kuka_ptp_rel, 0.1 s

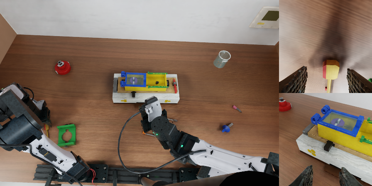R joints 59 68 24 19 27 12, 243 6 165, 81 46 -37, 49 -87 0, 29. L joints 44 112 69 -60 -6 24, 193 461 19, -23 -8 -97, 34 -94 0, 45. Camera -32 33 836, 45 0 -89, 3 -100 2

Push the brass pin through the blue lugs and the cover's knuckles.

R: GRIP(30.0)
L: PTP_REL {A1 0.05, A2 -0.14, A3 -0.02, A4 0.01, A5 0.11, A6 -0.03}
L: GRIP(45.8)
